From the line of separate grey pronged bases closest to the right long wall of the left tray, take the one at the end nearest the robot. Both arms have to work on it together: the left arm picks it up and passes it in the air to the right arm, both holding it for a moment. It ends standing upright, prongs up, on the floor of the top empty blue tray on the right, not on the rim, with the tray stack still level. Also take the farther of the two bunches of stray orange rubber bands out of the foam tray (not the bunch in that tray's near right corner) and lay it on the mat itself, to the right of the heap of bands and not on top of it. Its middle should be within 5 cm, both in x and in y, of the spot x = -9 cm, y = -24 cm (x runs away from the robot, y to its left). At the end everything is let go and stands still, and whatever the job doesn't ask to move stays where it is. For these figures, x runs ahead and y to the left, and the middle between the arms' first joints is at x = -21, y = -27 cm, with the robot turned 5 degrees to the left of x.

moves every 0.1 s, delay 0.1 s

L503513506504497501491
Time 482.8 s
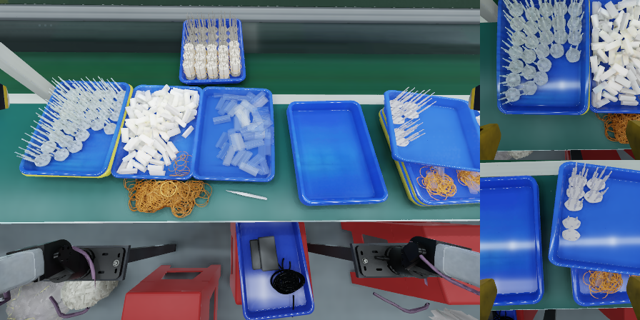C568 R615568306501590543600499500094 L392567305499589545600501500094

L506527512509493502491
L507528514511492502495
L504523521516489503491
L501518529521487504491
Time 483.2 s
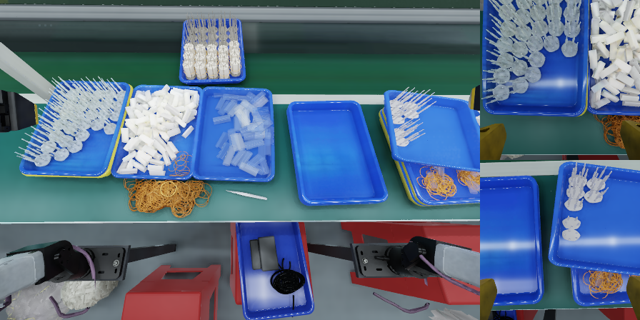C568 R615568306501590543600499500094 L395578305498589545600501503084

L500517528520487504495
L501518529520486504490
L500517532522485504490
L500514528521487503495
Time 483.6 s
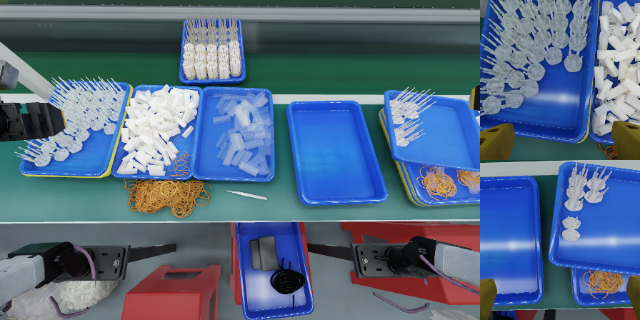C568 R615568306501590543600499500094 L397590309490584554599504511071

L500515528522486503491
L500513531524485503491
L501511528522486503495
L500512528522485502491
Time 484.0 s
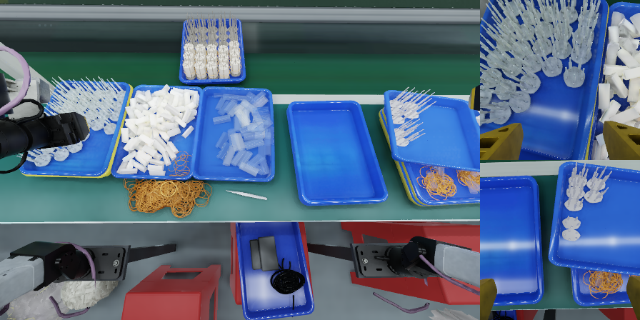C568 R615568306501590543600499500094 L400602313482576562598506521060

L500511529522485502491
L500513527521486502495
L499504522517489501500
L498497521517490501490
